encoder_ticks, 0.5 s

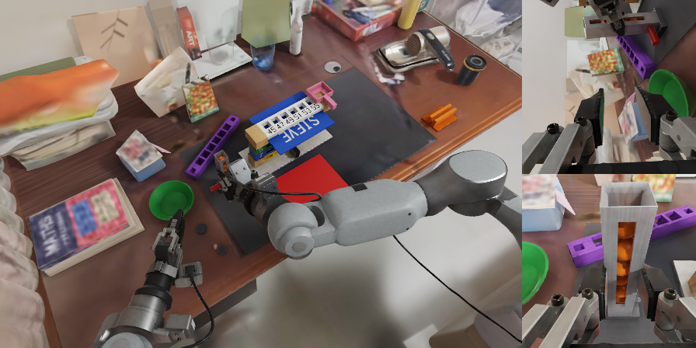R joints -166 -92 120 74 100 -6 67, 684 199 85, 87 13 -47, 15 -99 0, 26. L joints -94 -18 156 -101 1 -20 -21, 575 340 144, 82 -51 -26, -22 13 -97, 28. Camera 231 308 814, 47 -22 -86, -44 -90 -1
165,1007,3414,2889,3190,1978,2814,26,981,1844,3826,904,2061,1816,1807,28

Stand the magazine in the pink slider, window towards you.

192,1009,3434,2906,3212,1954,2834,0,981,1844,3826,904,2061,1816,1807,28
